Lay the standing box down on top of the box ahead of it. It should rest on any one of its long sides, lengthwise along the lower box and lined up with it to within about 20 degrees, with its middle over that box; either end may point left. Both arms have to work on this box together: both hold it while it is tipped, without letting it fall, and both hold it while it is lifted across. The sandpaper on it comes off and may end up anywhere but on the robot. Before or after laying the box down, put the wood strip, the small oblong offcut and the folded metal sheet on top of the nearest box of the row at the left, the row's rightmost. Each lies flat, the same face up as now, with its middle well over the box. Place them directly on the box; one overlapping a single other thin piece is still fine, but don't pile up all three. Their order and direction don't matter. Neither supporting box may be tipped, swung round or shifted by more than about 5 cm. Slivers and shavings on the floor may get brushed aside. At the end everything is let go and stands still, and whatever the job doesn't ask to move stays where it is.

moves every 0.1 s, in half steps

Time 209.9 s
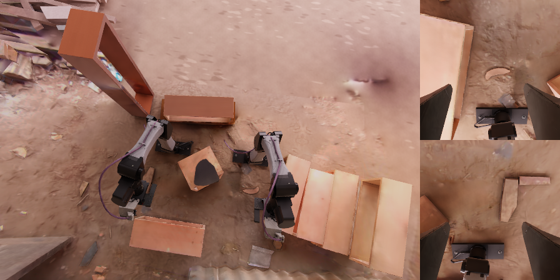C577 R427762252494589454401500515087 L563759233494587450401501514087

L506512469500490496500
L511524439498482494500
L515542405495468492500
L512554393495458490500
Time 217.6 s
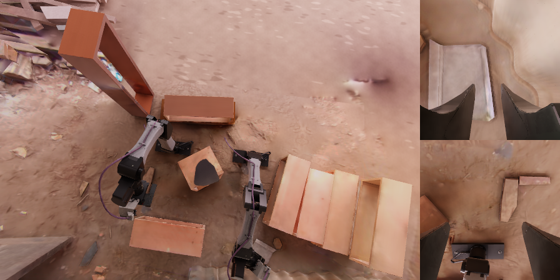C577 R427762252494589454401500515087 L563822168571557458449501414031

L499498490
L499500492
L499496492
L499492492
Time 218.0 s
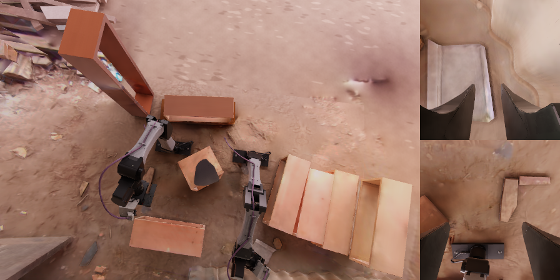C577 R427762252494589454401500515087 L563823168571557458448502414031

L499492492
L501492492
L501492492
L500492494
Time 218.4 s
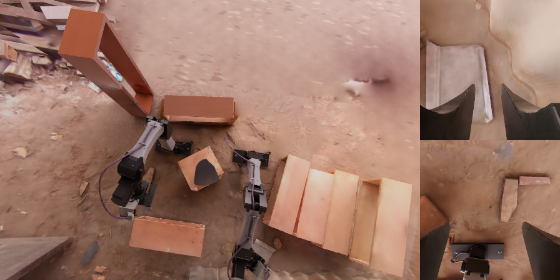C577 R427762252494589454401500515087 L564823167571557458448501415031

L500494496
hold
hold
hold
L502516504
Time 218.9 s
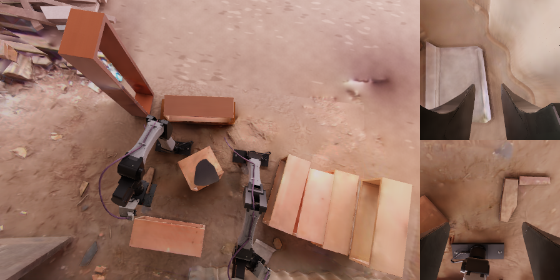C577 R427762252494589454401500515087 L563822166570557458448501415031

L505532510502502498500
L505546512
L505556520508502497500
L505550516506500498500
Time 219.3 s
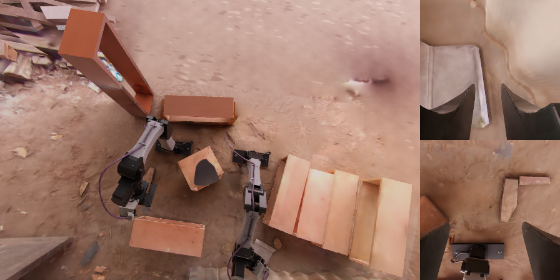C577 R427762252494589454401500515087 L563826166570556456447499415031

L505550516506500498500
L505544516508500497490
L505534518508500497490
L505524516506500498490
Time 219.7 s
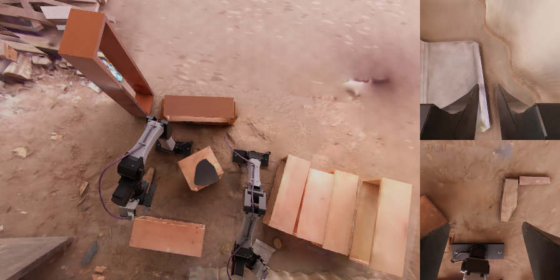C577 R427762252494589454401500515087 L563830166570556456447500415020

L505520514504500500495
L505520514504500500494
L503520514
L501520514504500500494
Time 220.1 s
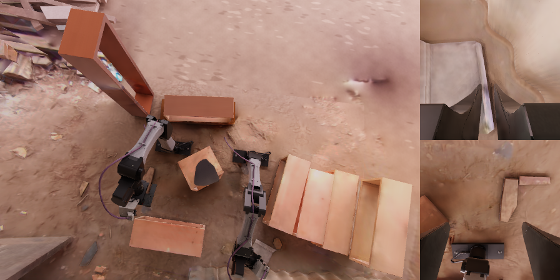C577 R427762252494589454401500515087 L564830166571556457447501415013

L499516512
L499516510
L497516508
L499516508
L497516508
L497516508
L497518508
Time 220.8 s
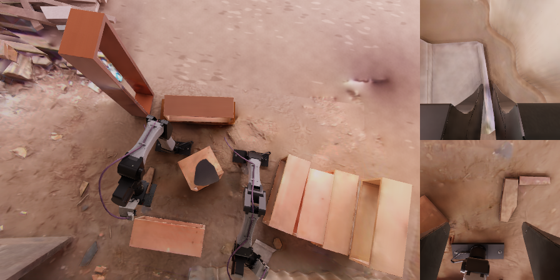C577 R427762252494589454401500515087 L564830167572555457447502415010

L499516508502500504490
L497518508502500504490
L497508508502500504493
L497498508504500504493
L497480508502500504493
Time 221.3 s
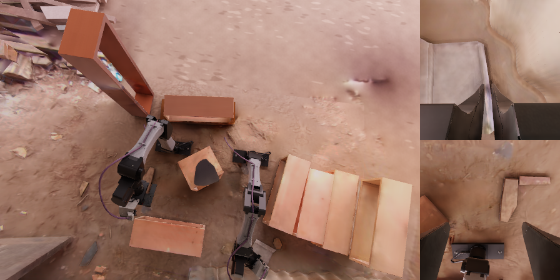C577 R427762252494589454401500515087 L565830167572555457448502415008

L496462504
L496446502
L494430496496500506493
L493432488490500507494
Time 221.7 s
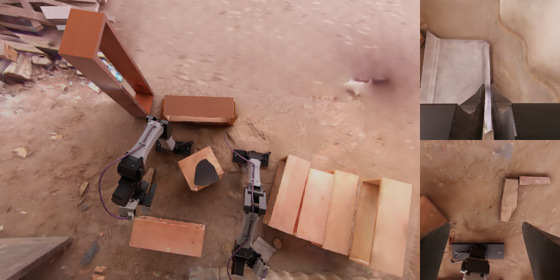C577 R427762252494589454401500515087 L565830170572558462447509416006

L493434481484500505494
L497440482484498503495
L497438482484498503495
L497440482482498503495
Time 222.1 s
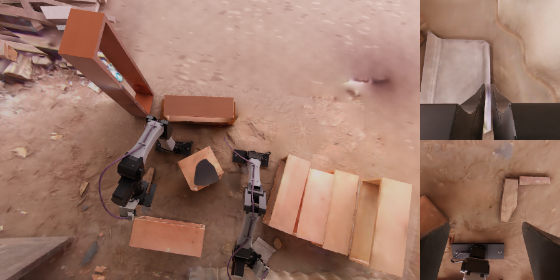C577 R427762252494589454401500515087 L564829170571559461447509416006

L499440482482498503495
L499444486484498503495
L499454486488498501495
L499472492492500501495
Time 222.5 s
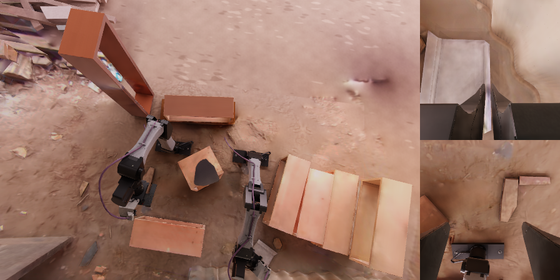C577 R427762252494589454401500515087 L564822167570557458447502415006

L502492500
L502506504
L502512506
L502512506
L502510506
L502512506
L502512506
